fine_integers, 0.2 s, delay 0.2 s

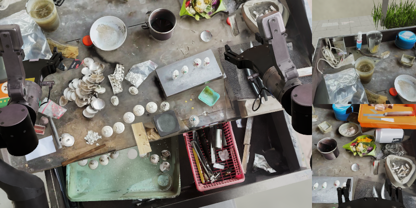R 466 -247 274, 81 8 -58, 12 -99 3, 71. L 567 219 275, 80 -14 -58, -18 -98 0, 71. Camera 179 44 1116, 23 -6 -97, -26 -96 0
46644,-24678,27422,-27643,-1912,-14212,7060,56739,21916,27491,27102,-2431,14049,7060

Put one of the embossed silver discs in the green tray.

46232,-24739,27598,-26964,-3669,-15555,3963,55130,20811,26780,27392,-4443,13059,3625
